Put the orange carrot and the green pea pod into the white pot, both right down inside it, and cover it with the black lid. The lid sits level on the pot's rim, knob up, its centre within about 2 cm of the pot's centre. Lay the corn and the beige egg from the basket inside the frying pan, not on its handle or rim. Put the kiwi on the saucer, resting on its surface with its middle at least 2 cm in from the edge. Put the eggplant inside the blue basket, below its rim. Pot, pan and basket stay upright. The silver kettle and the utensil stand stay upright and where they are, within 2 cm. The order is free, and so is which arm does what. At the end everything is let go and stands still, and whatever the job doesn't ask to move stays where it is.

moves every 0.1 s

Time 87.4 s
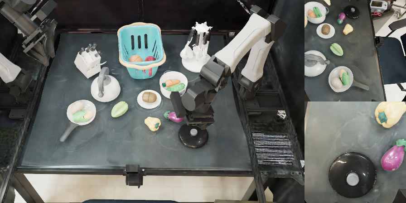C552 R542739414478597494478501598047 L415683438565572475491475404052

R496497497
R496497497
R496497497
R497497498
R498498498
hold
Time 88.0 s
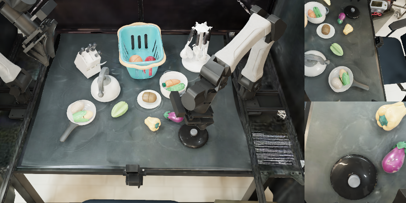C552 R542739413477597493479502598047 L415683438565572475491475404052

hold
hold
R497510500
R494521500
R492531500
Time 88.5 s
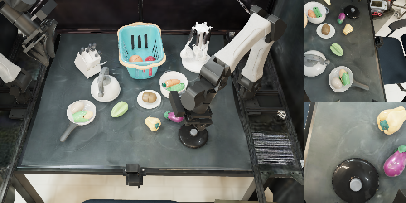C552 R540740412474596491479504598047 L415683438565572475491475404052

R493541502
R496539503503500498500
R497532502
R498522502
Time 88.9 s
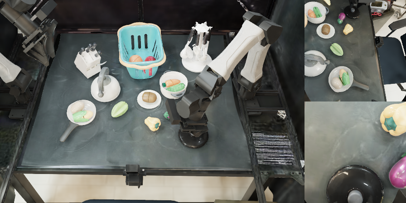C552 R538749412475596492480503598047 L415683438565572475491475404052

R499518503
R501515505
R504514507503499497500
R506513509503499497500
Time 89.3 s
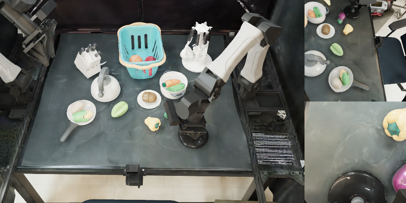C552 R536750410473596490480504598047 L415683438565572475491475404052

R506512509504499496500
R507512509504499496500
R507512509504498496500
R507510508503499497500
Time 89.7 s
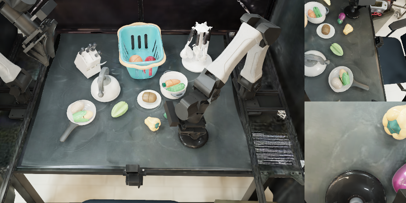C552 R537752412474596492480503598047 L415683438565572475491475404052

R505506506502499498500
R502502502
hold
R500500500500500500466
